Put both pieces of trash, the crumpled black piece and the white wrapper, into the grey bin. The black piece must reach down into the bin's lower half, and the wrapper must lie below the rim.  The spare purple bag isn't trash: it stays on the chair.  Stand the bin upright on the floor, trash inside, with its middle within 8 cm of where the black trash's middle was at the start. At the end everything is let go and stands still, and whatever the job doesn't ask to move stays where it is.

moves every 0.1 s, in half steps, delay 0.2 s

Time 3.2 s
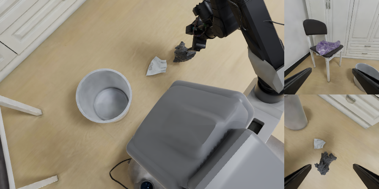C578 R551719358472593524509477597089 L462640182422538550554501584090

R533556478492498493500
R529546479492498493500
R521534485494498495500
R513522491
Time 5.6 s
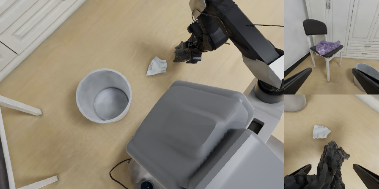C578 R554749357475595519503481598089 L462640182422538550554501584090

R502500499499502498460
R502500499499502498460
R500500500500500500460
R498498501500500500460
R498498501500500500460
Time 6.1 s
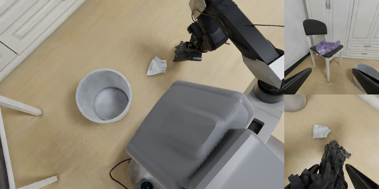C578 R554749357476595518504482598050 L462640182422538550554501584090

R498500501500500500460
R498500501500500500460
R493474498
R487448492
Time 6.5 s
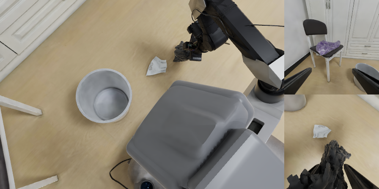C578 R554749357476595518503482598050 L462640182422538550554501584090

R471412487498498501490
R461390484
R446382480500498503490
R435384476500498503490
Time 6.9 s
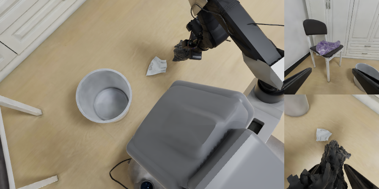C578 R552739354477596517503484599050 L462640182422538550554501584090

R424392467
R413398462501494504490
R406408452499494506490
R402414450499494506490
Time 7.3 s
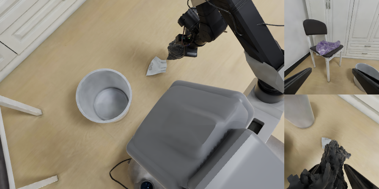C578 R540718347478597514504487599050 L462640182422538550554501584090

R395418451500492507490
R397420447499494506490
R397422444499494506490
R396422442498494507490
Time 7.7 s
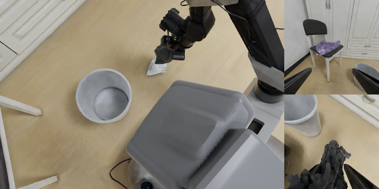C578 R526706338479597512504489599050 L462640182422538550554501584090

R399422443498494507490
R401424443499494506490
R437450462498494504490
R471478481498496504490
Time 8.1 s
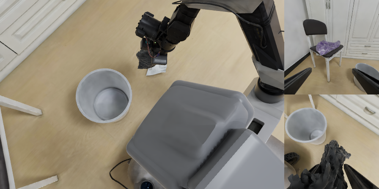C578 R508693328478597510503491600050 L462640182422538550554501584090

R498498497
hold
hold
R479490485
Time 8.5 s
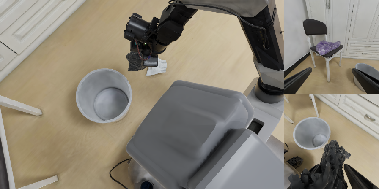C578 R502688325475596509501491600050 L462640182422538550554501584090

R455480469497498500490
R434472457497496502490
R455482469
R458492466497496500490
R450494462496498498490
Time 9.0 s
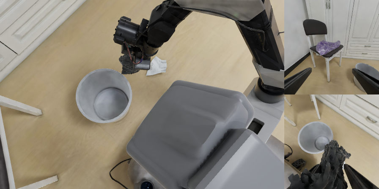C578 R493683319475597507501493600050 L462640182422538550554501584090

R435492451496496501490
R457498465
R458504463
R450506459496498498490
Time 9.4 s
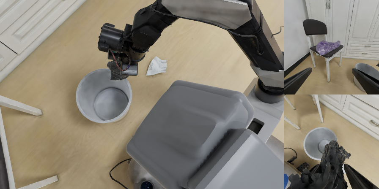C578 R485681314475597505501495600049 L462640182422538550554501584090

R437506447494496499490
R460508462
R461524464
R456534463497498500490
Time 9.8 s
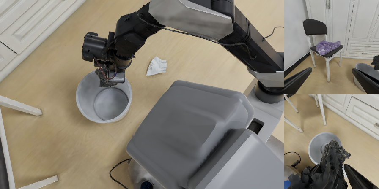C578 R474681306475597502500498600049 L462640182422538550554501584090

R444544454
R464564462
R480582473498496497490
R491590484
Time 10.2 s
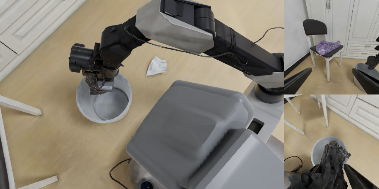C578 R465686300473596501499499600049 L462640182422538550554501584090

R497564492
R500560497
R500568503
R502584503
